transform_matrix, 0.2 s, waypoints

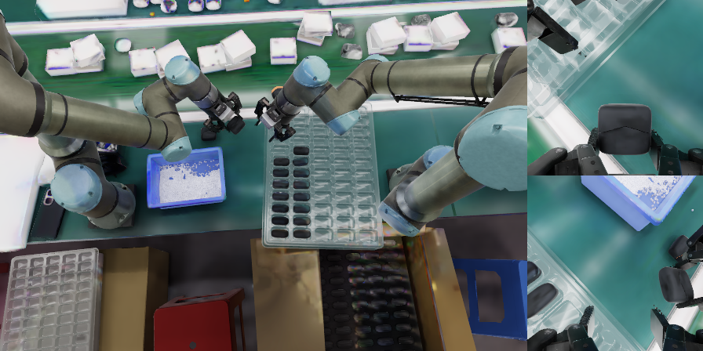R 190 -22 101, 0 38 -92, 74 63 26, 60. L 251 84 52, -1 -34 -94, -65 72 -25, 53. Camera -270 -2 1022, 32 0 -95, -6 -100 -1
right matrix: -0.678 0.735 -0.001 0.190 0.679 0.626 0.383 -0.022 0.282 0.259 -0.924 0.101; gripper: 0.060
left matrix: -0.762 -0.648 -0.010 0.251 -0.606 0.718 -0.341 0.084 0.228 -0.253 -0.940 0.052; gripper: 0.053

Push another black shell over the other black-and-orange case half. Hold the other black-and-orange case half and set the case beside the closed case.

right matrix: -0.848 0.530 -0.003 0.169 0.514 0.823 0.243 -0.033 0.131 0.204 -0.970 0.092; gripper: 0.061
left matrix: -0.923 -0.385 -0.003 0.253 -0.377 0.906 -0.195 0.094 0.077 -0.179 -0.981 0.036; gripper: 0.012
